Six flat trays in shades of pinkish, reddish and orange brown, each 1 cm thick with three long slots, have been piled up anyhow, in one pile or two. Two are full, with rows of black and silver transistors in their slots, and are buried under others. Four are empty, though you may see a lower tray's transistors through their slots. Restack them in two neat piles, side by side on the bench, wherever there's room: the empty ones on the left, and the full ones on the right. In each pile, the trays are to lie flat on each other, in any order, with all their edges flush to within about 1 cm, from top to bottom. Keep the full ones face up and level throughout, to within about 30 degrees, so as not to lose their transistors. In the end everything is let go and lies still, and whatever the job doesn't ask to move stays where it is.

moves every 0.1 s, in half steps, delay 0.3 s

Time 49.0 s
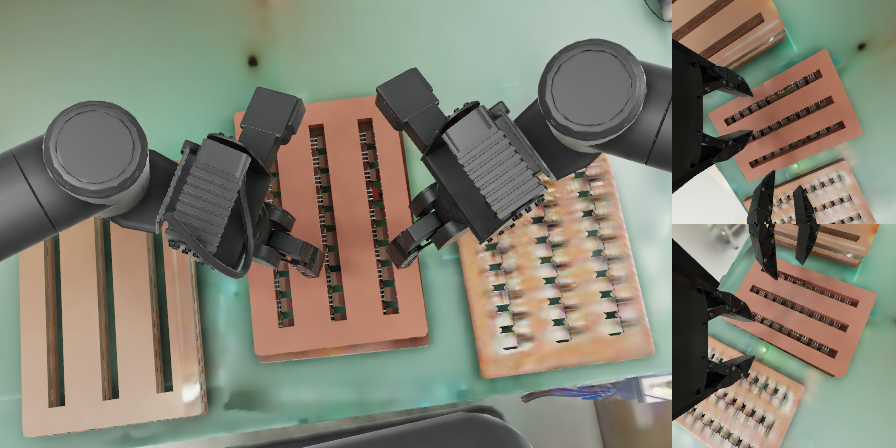C575 R517707303487599496583513554066e595617282 L475705298515599500594486468066e399621262

R492502501 L489502505
R490506503 L487504504498500500500
R488508502 L483506504
R486508500 L483506504
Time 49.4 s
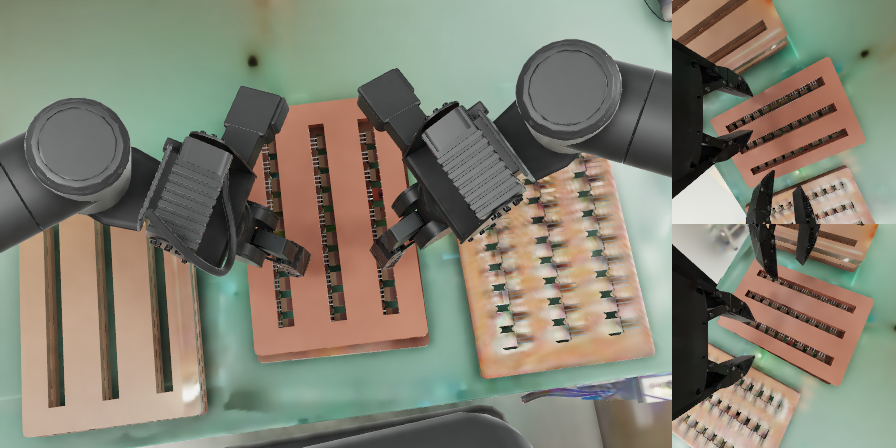C575 R514707303487599496583514554066e592618283 L472706298515599500594486468066e397620262

R488508500 L486506502
R494506499 L490504501
L496502499
hold
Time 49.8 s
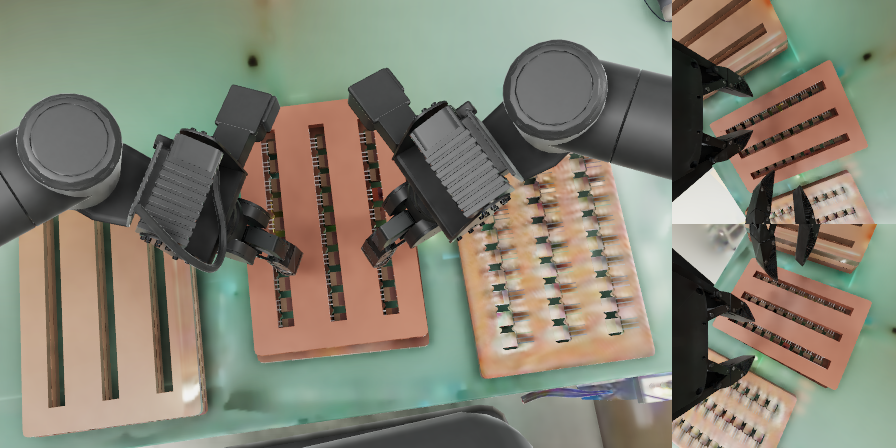C575 R511708304487599496583514554066e591619284 L469707299515599499594486468066e397620261

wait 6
R500512502 L498514502
R499522504 L496530501
R500526498 L498532498
R501524496 L503526496
